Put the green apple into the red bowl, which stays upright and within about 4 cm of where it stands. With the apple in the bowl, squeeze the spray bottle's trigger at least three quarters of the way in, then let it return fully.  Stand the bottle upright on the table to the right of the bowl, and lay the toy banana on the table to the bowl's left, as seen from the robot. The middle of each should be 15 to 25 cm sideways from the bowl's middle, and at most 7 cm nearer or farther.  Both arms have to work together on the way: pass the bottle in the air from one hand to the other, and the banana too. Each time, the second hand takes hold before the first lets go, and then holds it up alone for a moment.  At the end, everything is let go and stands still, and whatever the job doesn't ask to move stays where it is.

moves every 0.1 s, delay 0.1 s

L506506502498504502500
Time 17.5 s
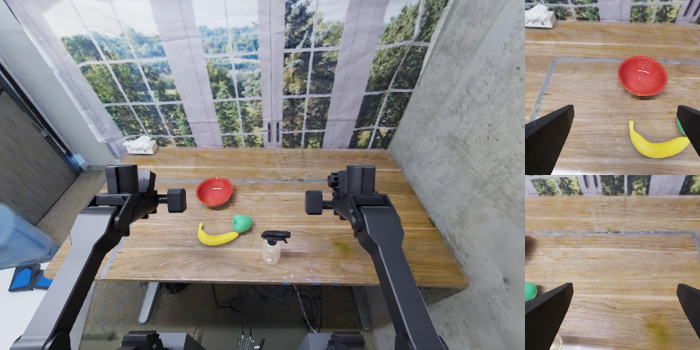C545 R550627356499564577600500501087 L426627356500562578600498502087

L512513503496509503500
L525526506493518506500
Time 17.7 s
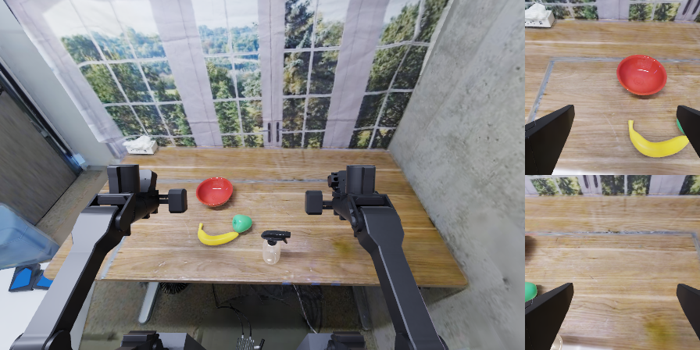C545 R550627356499564577600500501086 L427628357501563577600499499087

L534536508491525508500
L543545510490531509500
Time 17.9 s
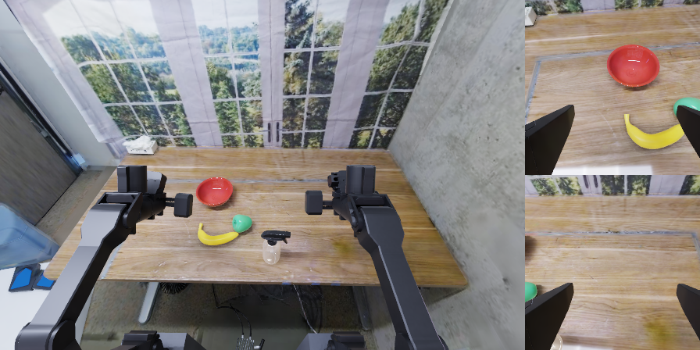C545 R550627356499564577600500501086 L432634358509568573599504485087

L546548511490534508500
L548550511491535507500
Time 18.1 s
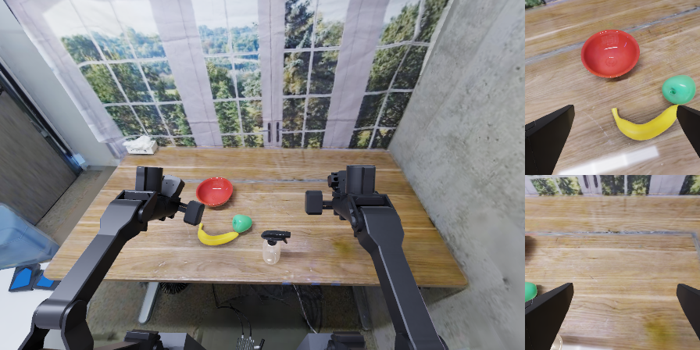C545 R550627356499564577600500501086 L441643360520574565593507463087

L547549511492535506500
L546547511493534505500
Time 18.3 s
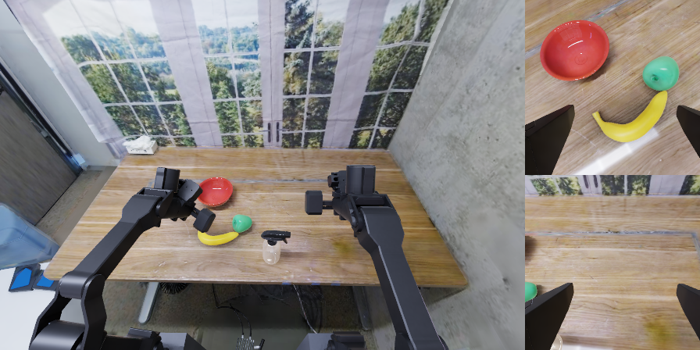C545 R550627356499564577600500501086 L451654362531579553580508441087

L545546511494532503500
L537540510496525502500
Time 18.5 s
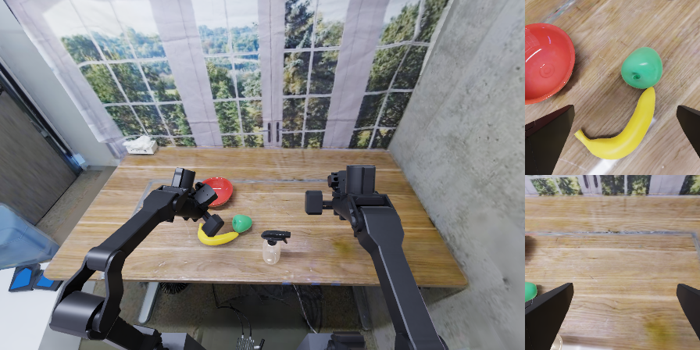C545 R550627356499564577600500501086 L460663364539583540564507424087

L529534509498518501500
L519523508499509500500
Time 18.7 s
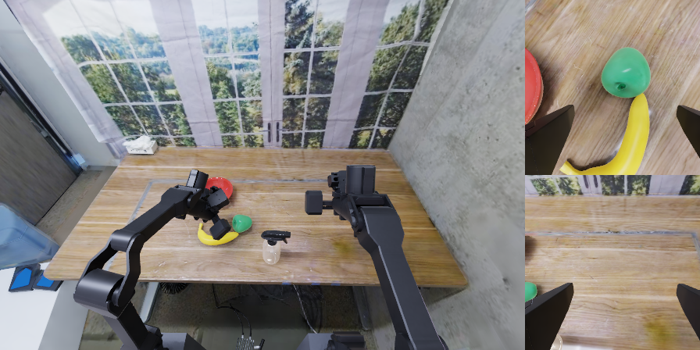C545 R550627356499564577600500501086 L467672365544584531551505414087

L512517506500503500500
L505507503
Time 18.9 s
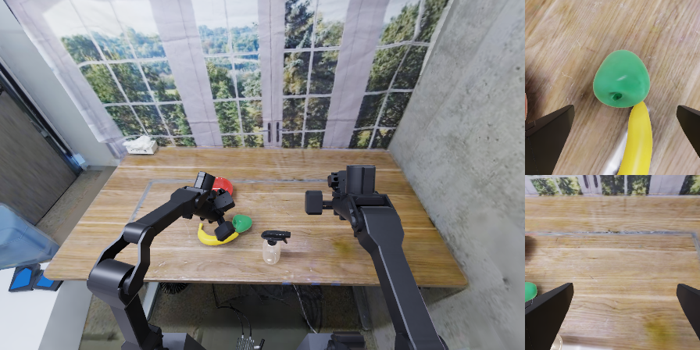C545 R550627356499564577600500501086 L470676367546584528546504411087

L502503501
hold
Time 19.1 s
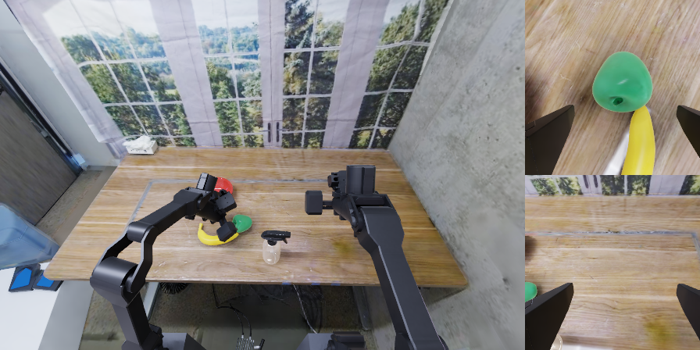C545 R550627356499564577600500501086 L471677367546584528546505411087

hold
L504507503
L508513506500501499500
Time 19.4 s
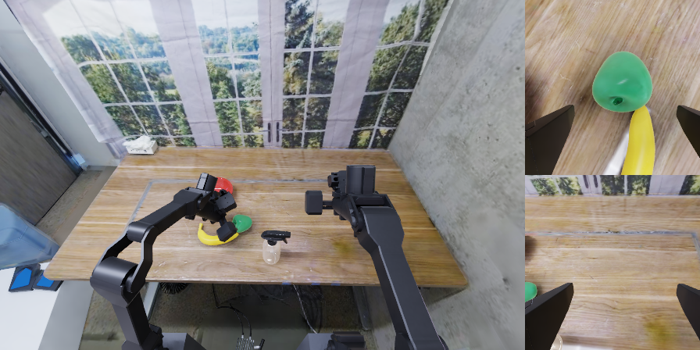C545 R550627356499564577600500501086 L471678368546584528546505411087

L512522508
L516528509
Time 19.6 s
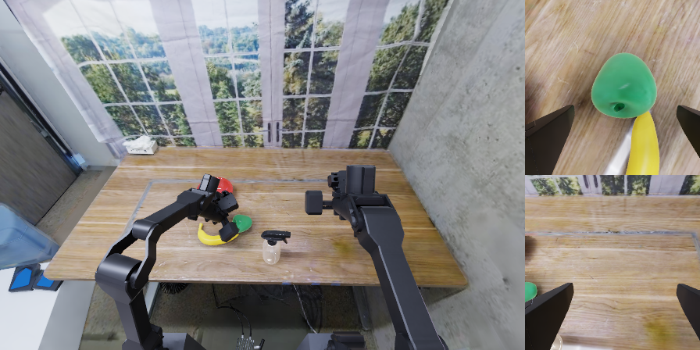C545 R550627356499564577600500501086 L473681369546584528546504411087

L514524508
L510517506
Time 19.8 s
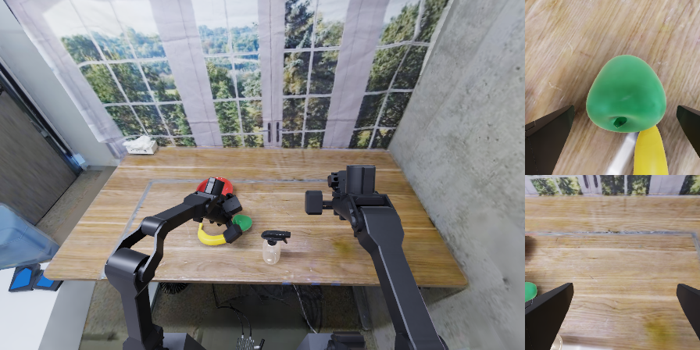C545 R550627356499564577600500501086 L476687370547584528545504411087

L506510504
L504506503
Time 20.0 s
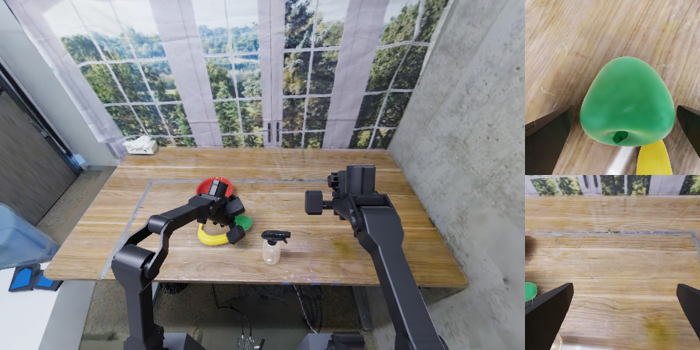C545 R550627356499564577600500501086 L478690371547584528545504411087

L502503501500501500460
L501501501500501500460
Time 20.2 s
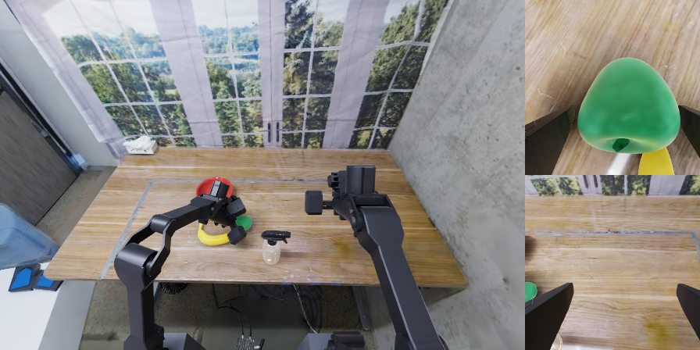C545 R550627356499564577600500501086 L479691372547584527545504411079

L500500501500500500460
L500499501500500500460
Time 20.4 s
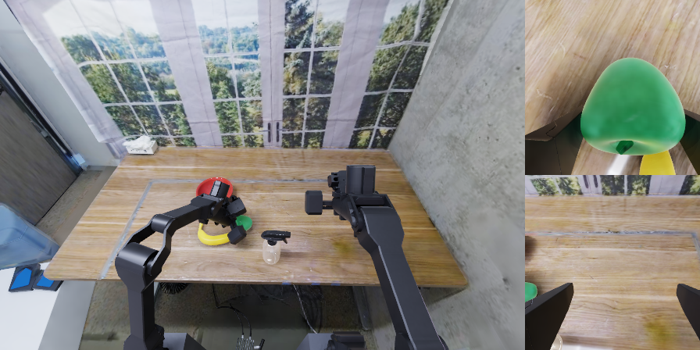C545 R550627356499564577600500501086 L479691372547584527545504411063

L500500500500500500460
L500500500500500500460
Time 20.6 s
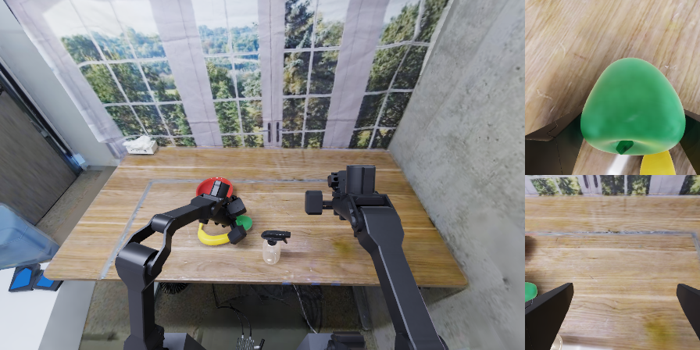C545 R550627356499564577600500501086 L479691372547584527545504411063

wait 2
R471514504492501513500 L500491500
R443527507483502526500 L499481501
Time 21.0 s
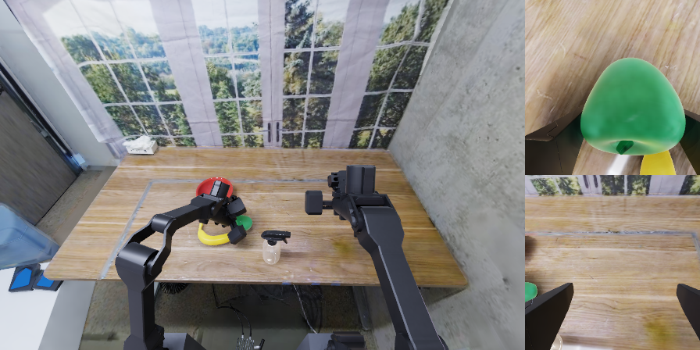C545 R549627356498565576600502501086 L479691372547584527545504411063

R431530508478504529500 L490471511500494501490
R434525508479506525500 L481468520500489502490
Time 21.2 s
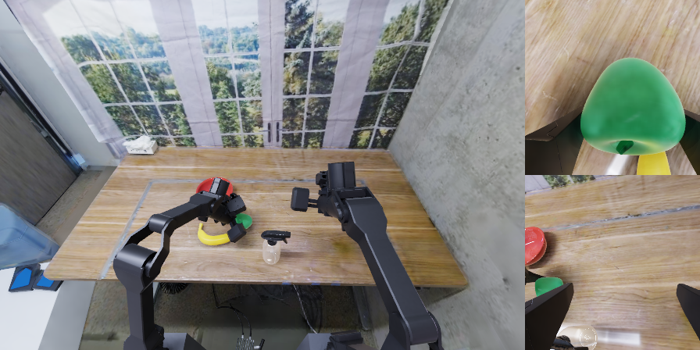C545 R536634358486573567598522497086 L478687372546584527546504411063

R435522508479508521500 L467466534500481504490
R434521507478510519500 L458467543500475506490
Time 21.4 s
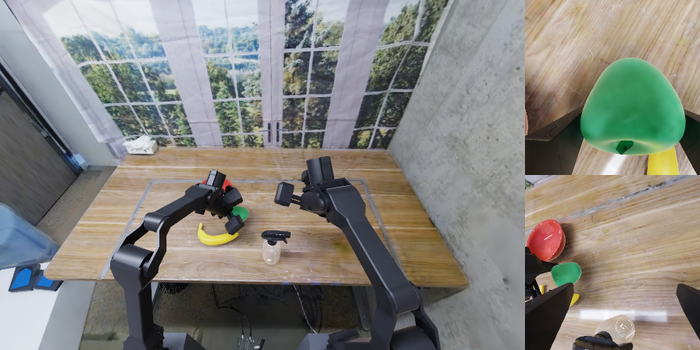C545 R523639359477579557593536488086 L474680378542585531554505416063

R434520506477512517500 L455474548500471506490
R434519506477513515500 L456482547500469507490
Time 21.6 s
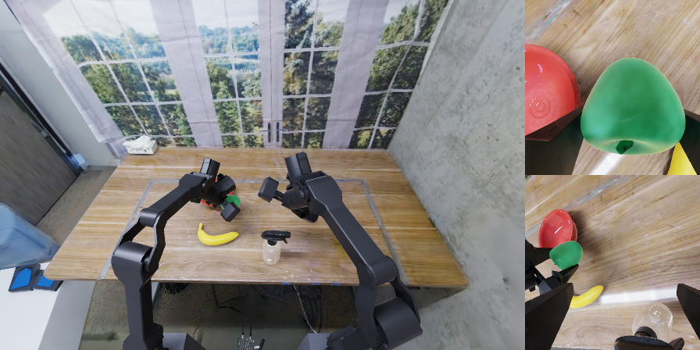C545 R510643361470584546586544475086 L465674387531587539568508427063

R434521505475516512500 L457499546500473506490
R435521505474518510500 L457511546500477505490
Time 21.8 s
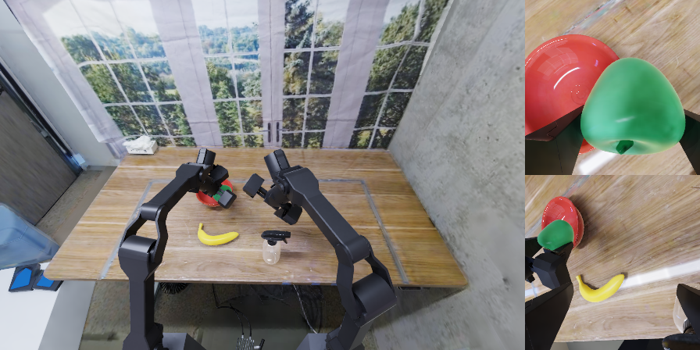C545 R497647362466587536578547459086 L456671397519588544582511443063

R441528502472521508500 L468524535500485503490
R447535500470524507500 L481530524500491502490
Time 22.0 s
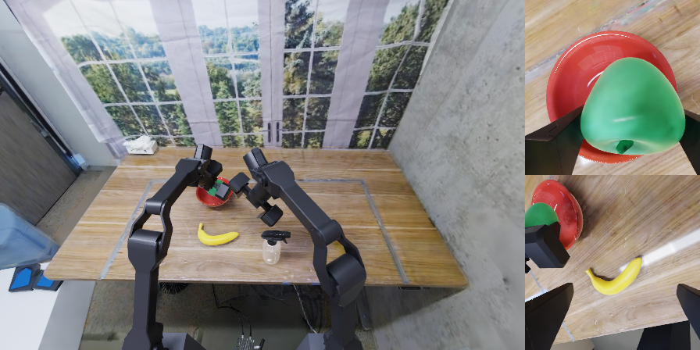C545 R484652363465591524569542441086 L448675405509588546588514455063

R462545495470524504500 L493529513500496501490
R474550492470523503500 L498524507
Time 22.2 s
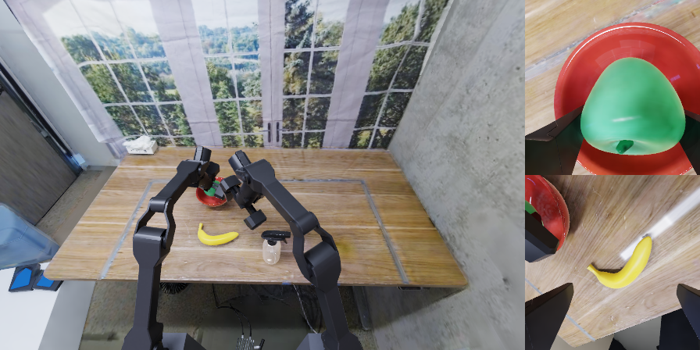C545 R474660363464593511555530422086 L445681409506589546590515460063

R485548491476518501500 L499515503
R490542492482514500500 L500510502
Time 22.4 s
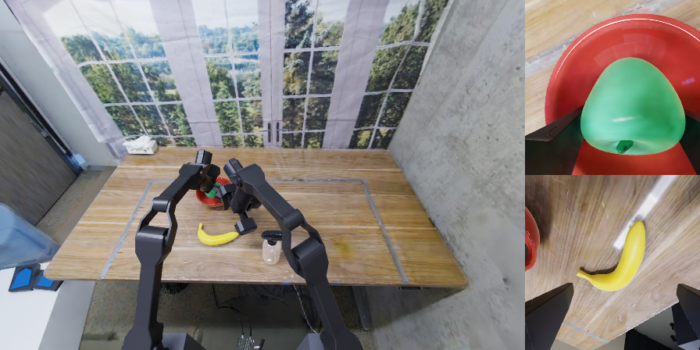C545 R470671361464593498542514411086 L445685410505589546591515460063

R493530495491507500500 L500503501
R493521497496503501500
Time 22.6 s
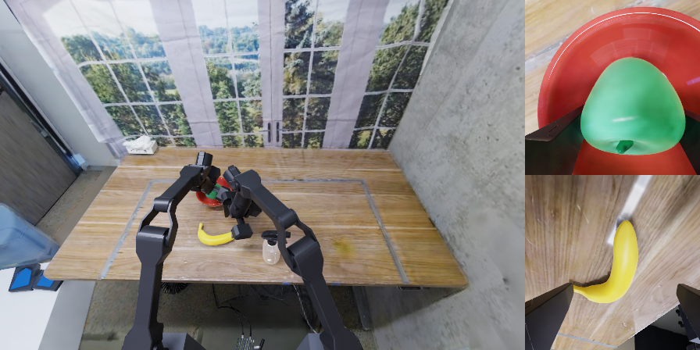C545 R469678360464593491534505406086 L445687410505589546591515460063

R495509499
R498502500
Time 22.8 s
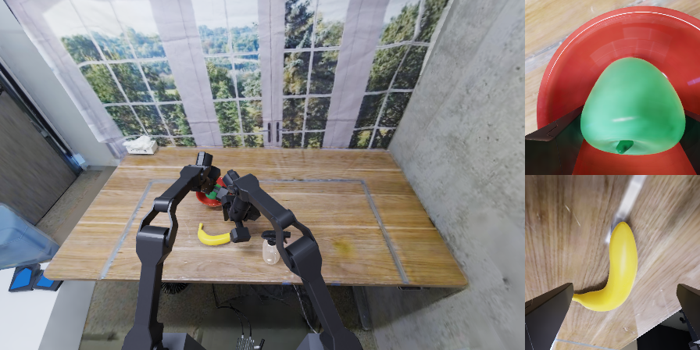C545 R467682359463592490533503406086 L445687410505589546591515460063

hold
hold
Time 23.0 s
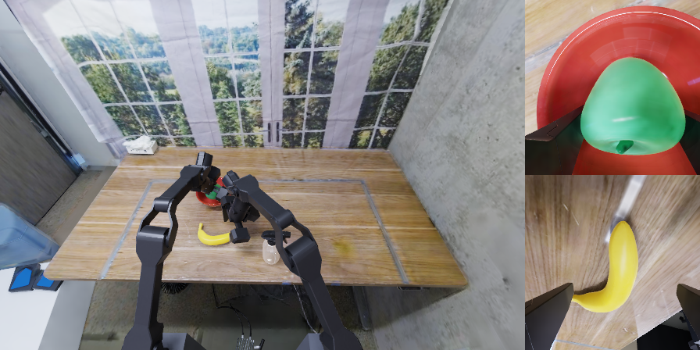C545 R467682359463592490533503406086 L445687410505589546591515460063

hold
R497507499
R494514497
R491521496 L500500500500500500525
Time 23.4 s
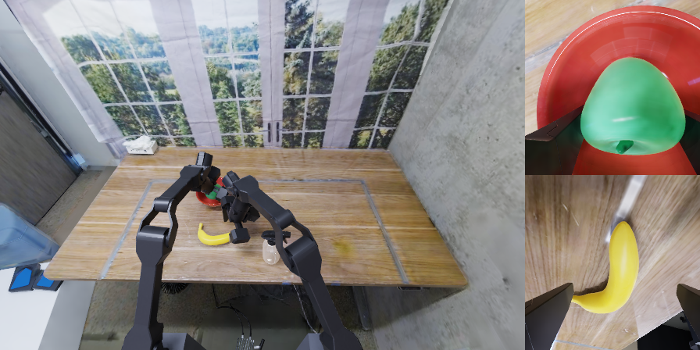C545 R466684359463592490533503406086 L445687410505589546591515460063

R491524498499500500500 L500500500500500500525
R492521498 L500492497500500500523
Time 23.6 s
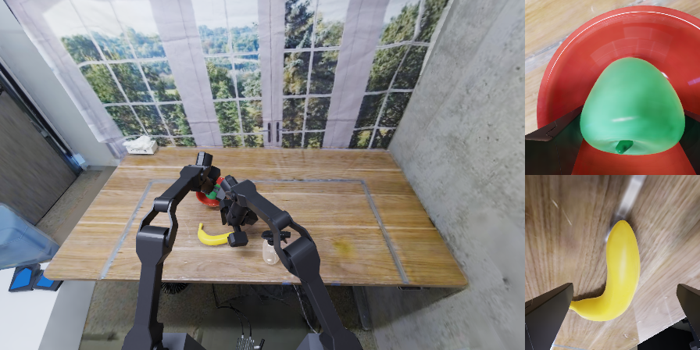C545 R465688358463592490533503406086 L445687410505589546591515460074

R493517498 L499484494
R495511499 L498474492
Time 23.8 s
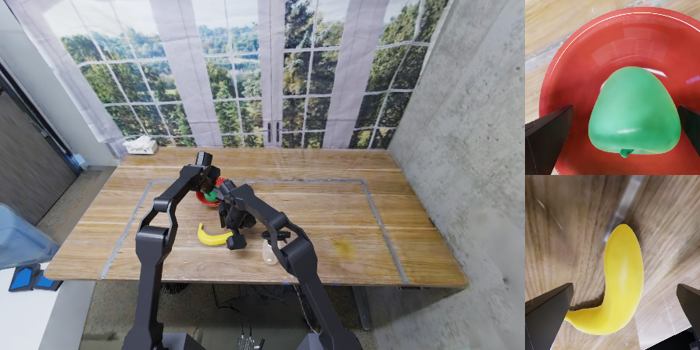C545 R463692358463592489533503406086 L445685410505589546591515460087

R497507499 L496468491499500499500
R498503499500499500460 L495466492499500497500
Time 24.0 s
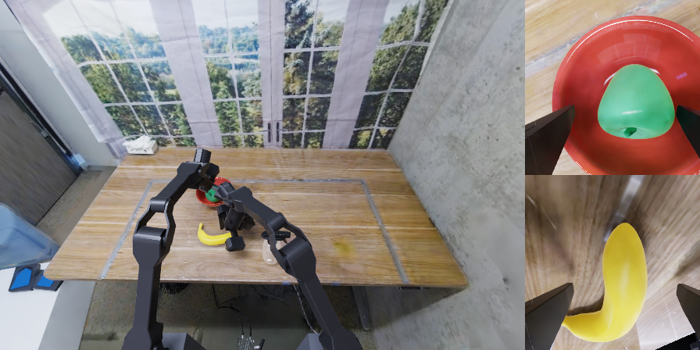C545 R462694358463592489533503406086 L444680408505589546591515461086

R499501499500500500460 L497479496
R499501500500500500460 L499493499
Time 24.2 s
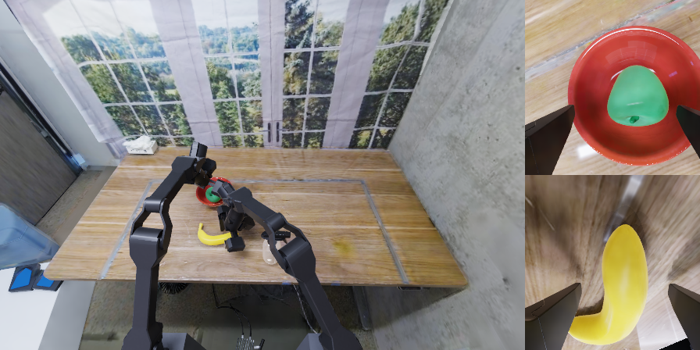C545 R462695358463592489533503406062 L443673407507589546591513461086

R499501500500500500460
R500499500500500500467
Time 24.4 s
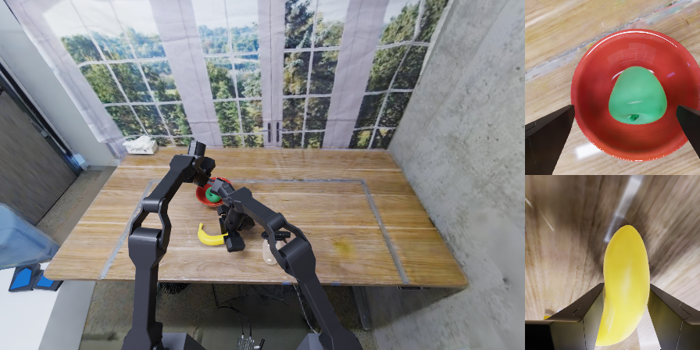C545 R462695358463592489533503406031 L443672407508589545591512461086

R500500499500500500471
R500500499500500500473
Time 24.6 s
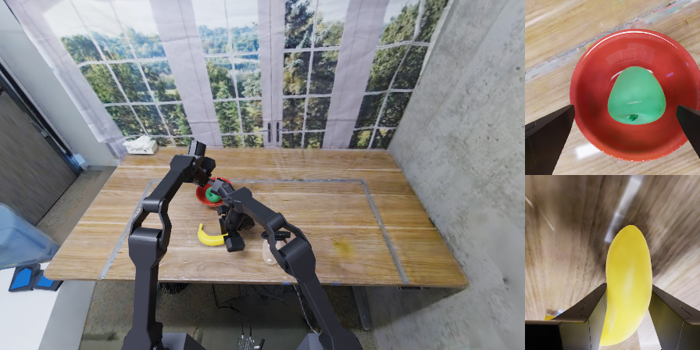C545 R462695358463592489533503406028 L443672407508589545591512461086

R499500500500500500473
R500500500500500499473
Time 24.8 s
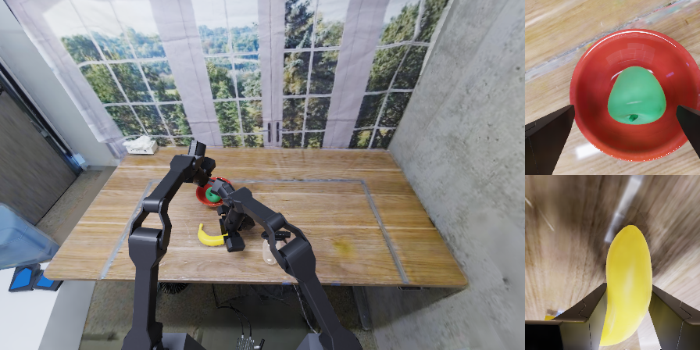C545 R462695358463592489533503406027 L443673407508589545591512461086

R500500499
R501500498
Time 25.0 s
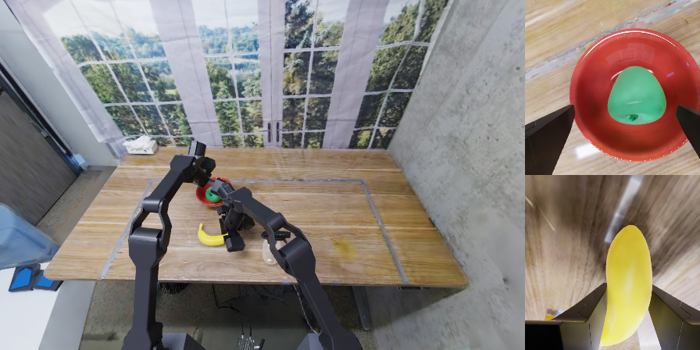C545 R462695358463592489533502406027 L443673407508589545591512461086

R500500498
R500500499
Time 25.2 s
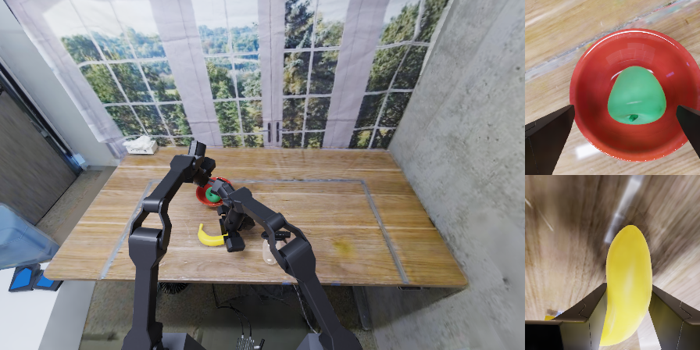C545 R462695357463592489533502406027 L443673407508589545591512461086

R499501500
R500502499
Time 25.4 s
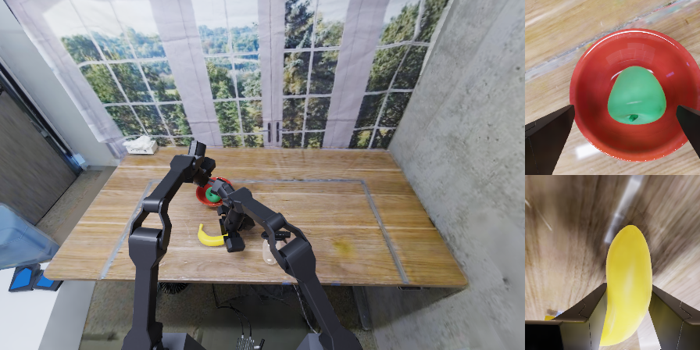C545 R462695357463592489533502406027 L443673407508589545591512461086

hold
hold
hold
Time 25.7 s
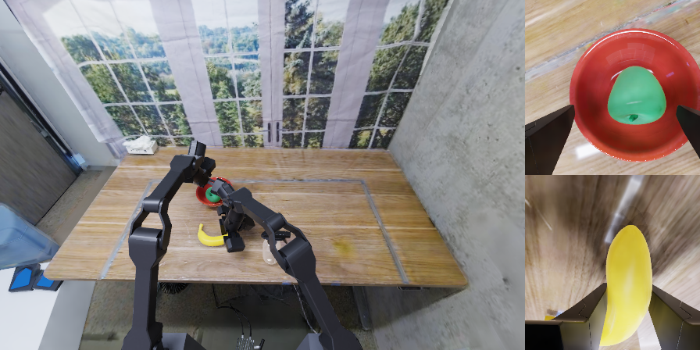C545 R462695357463592490533503406027 L443673407508589545591512461086

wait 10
R500492500 L492499503500497497500
R500485500500501501490 L483496507500493494500
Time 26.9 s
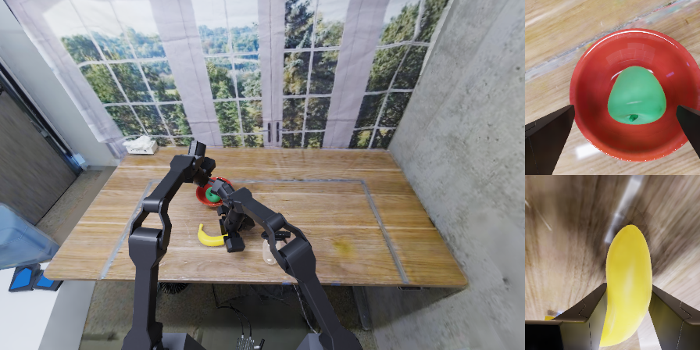C545 R462695357463592489533502406027 L443673407508589545591512461086

R498482500503497502490 L467489505501490490500
R498485499506492502490 L458483501502488487500
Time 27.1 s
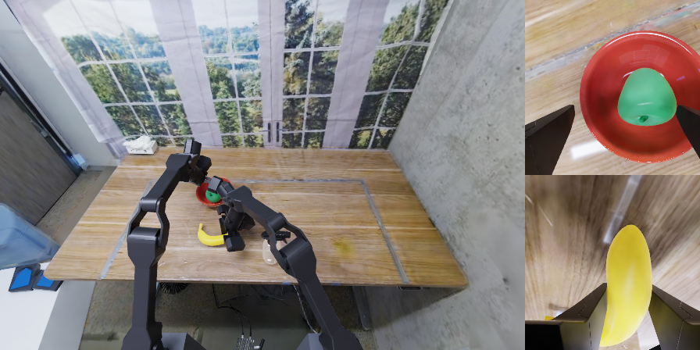C545 R462692357463592489533502406027 L439672408509588546594508466086

R496491497512482503490 L457479481504493489500
R495496496515476504490 L462475465506498493500
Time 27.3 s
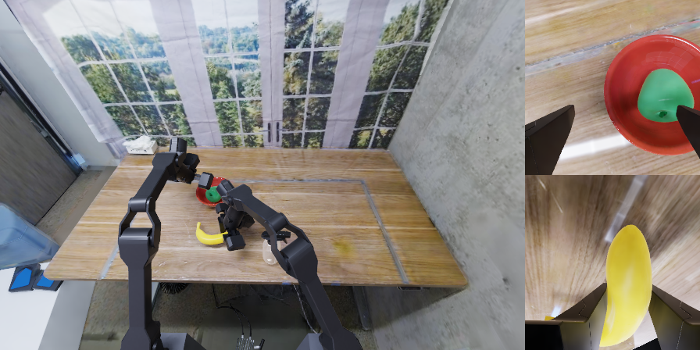C545 R462689356462592491540507409027 L429668407513587548597500474086

R491494497517471505490 L476478447509506498500
R488487499518469506490 L486480438511511502500
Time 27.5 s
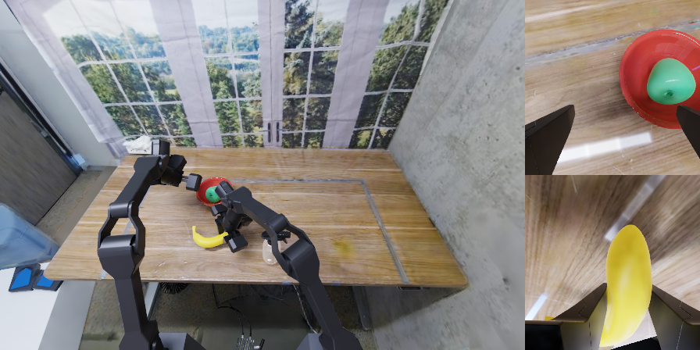C545 R461689355461592493556518419027 L422663399517584552597497474086

R489480507517473506490 L501488433512515506500
R491475515515478506490 L509492432513516509500
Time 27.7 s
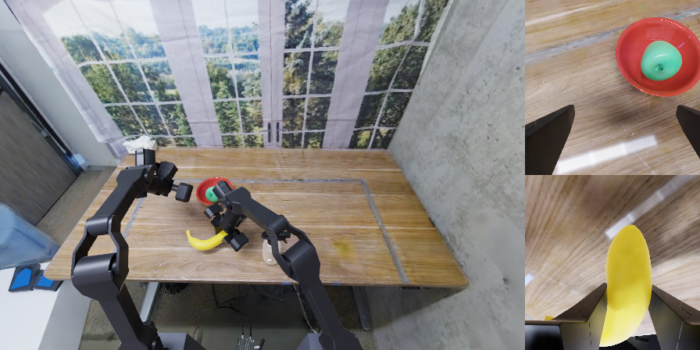C545 R458687355459591496571529435027 L420659386520580557594501466086

R496477517510486505490 L521503434514518511500
R498483514506491503490 L528510437514521512500
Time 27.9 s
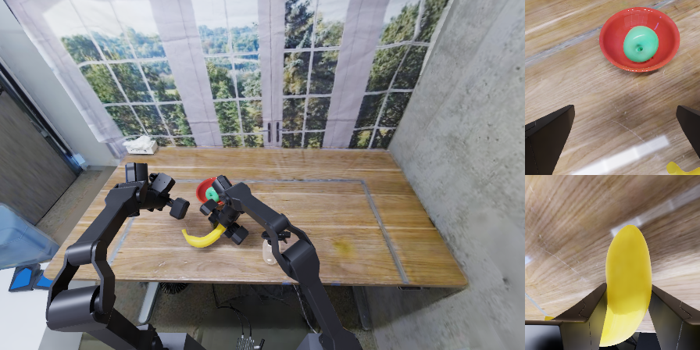C545 R457682359455589498577537448027 L423658372522575562589511455086

R500492508503496501490 L536520446514522511500
R499497503 L541525453514522510500
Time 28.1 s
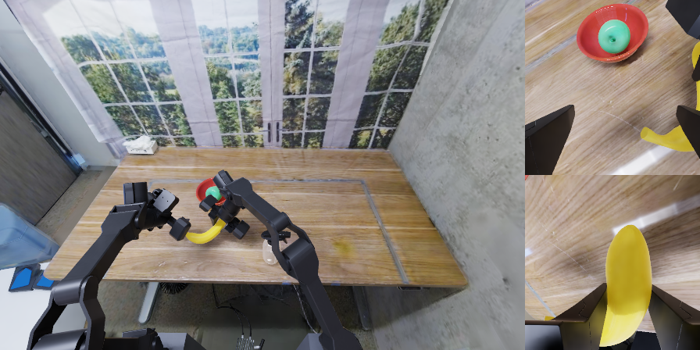C545 R457680361454589498579540453027 L429660360526571566580523444086

L539527466512519507500
L535526476511517505500
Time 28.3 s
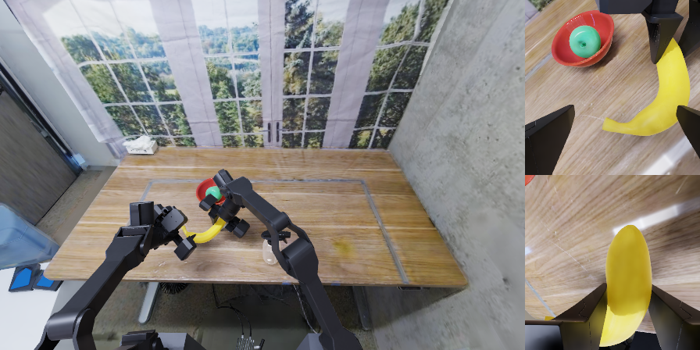C545 R457679361454589498579540454027 L437666351531567568569533436086

L524519487508512503500
L517514492505508502500
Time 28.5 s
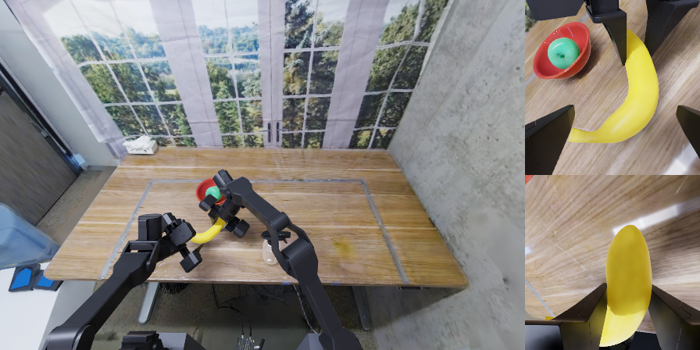C545 R457679361454589498579540454027 L443670347537563569561539431086

L508505497502504501500
L503501499
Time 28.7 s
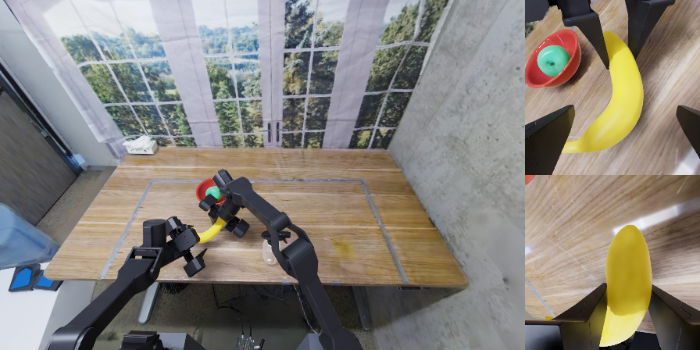C545 R457679361454589498579540454027 L446673346539561568557542430086

hold
hold
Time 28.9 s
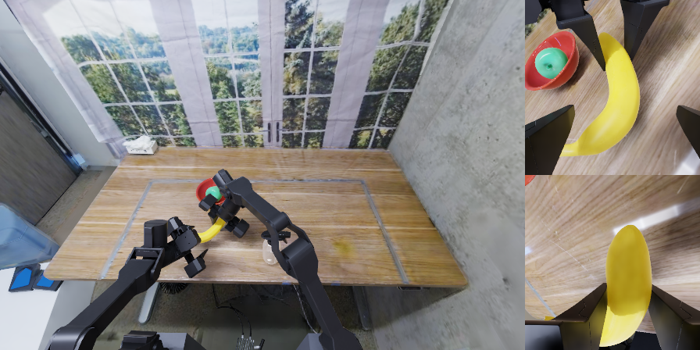C545 R457679361454589498579540454027 L446673346540561568557542429086

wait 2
L503505504
L505509508
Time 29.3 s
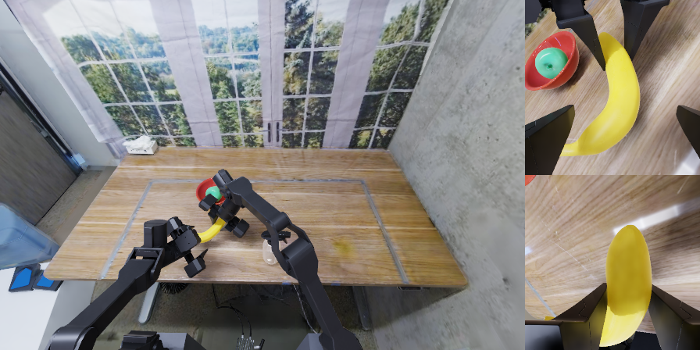C545 R457679362454589498579540454027 L447673346540561568556542429086

L509515513500500501500
L510517517
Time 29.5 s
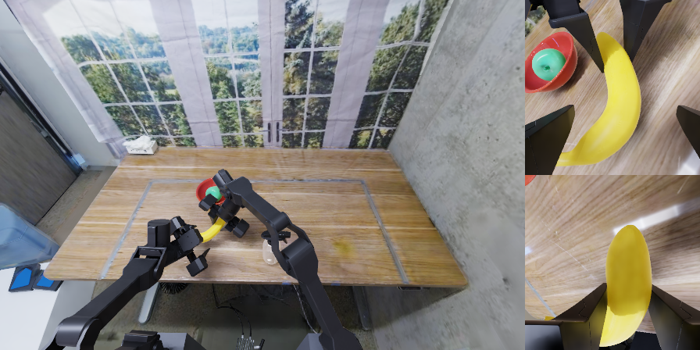C545 R457679362454589498579540454027 L448675348540561568556543429086

L509514515
L506510511
